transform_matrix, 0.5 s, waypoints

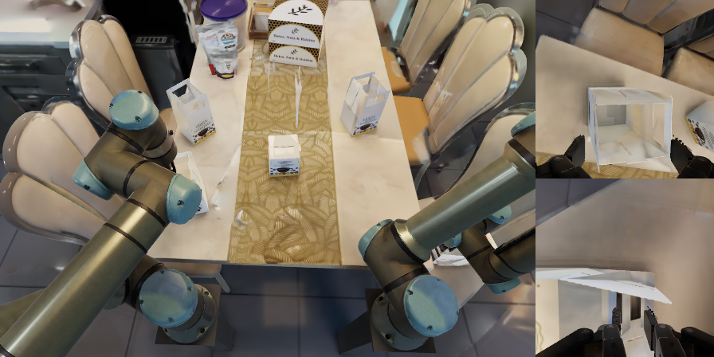R 272 -569 -173, 0 -1 -100, -15 99 -1, 27. L 325 331 242, 26 8 -96, 93 26 27, 87. Camera -146 49 942, 53 3 -85, 3 -100 -2
right matrix: -0.988 -0.152 -0.003 0.272 -0.151 0.988 -0.009 -0.569 0.004 -0.008 -1.000 -0.173; gripper: 0.027
left matrix: -0.270 0.927 0.260 0.325 0.963 0.259 0.077 0.331 0.004 0.271 -0.962 0.242; gripper: 0.087

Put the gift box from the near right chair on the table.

right matrix: -0.989 -0.150 -0.004 0.272 -0.150 0.989 -0.011 -0.569 0.006 -0.010 -1.000 -0.179; gripper: 0.026
left matrix: -0.271 0.927 0.260 0.325 0.963 0.259 0.078 0.331 0.005 0.271 -0.963 0.242
